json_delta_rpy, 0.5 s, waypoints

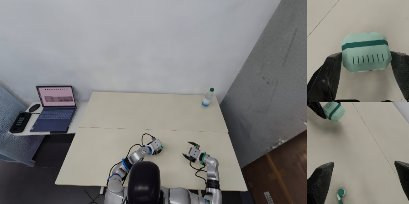R 284 -241 122, 62 64 -46, 78 -45 43, 74. L 323 -64 60, 51 -60 -62, -83 -53 -17, 54. Camera -78 -17 1008, 65 -1 -76, 1 -100 2

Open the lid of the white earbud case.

{"right": {"position": {"x": -17.1, "y": 82.5, "z": 9.5}, "rotation": {"roll": -3.0, "pitch": 2.1, "yaw": 9.8}, "grip": 0.89}, "left": {"position": {"x": -37.4, "y": 33.7, "z": 30.4}, "rotation": {"roll": 7.4, "pitch": -4.0, "yaw": -20.3}, "grip": 0.16}}
